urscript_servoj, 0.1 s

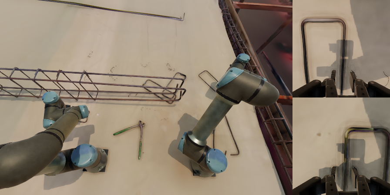R joints 56 -52 87 -125 -90 -68, 642 -619 12, 0 0 -100, -57 82 0, 34. L joints 104 -99 145 -139 -83 -70, 266 593 50, 1 14 -99, -100 9 0, 30. Camera -108 21 1030, 50 1 -86, 4 -100 1
servoj([0.9807, -0.9145, 1.5170, -2.1891, -1.5757, -1.1864]) # right
rq_move(157) # right
servoj([1.8234, -1.7319, 2.5256, -2.4255, -1.4422, -1.2154]) # left
rq_move(167) # left

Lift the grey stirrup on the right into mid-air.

servoj([0.9793, -0.9111, 1.5160, -2.1919, -1.5757, -1.1825]) # right
rq_move(168) # left
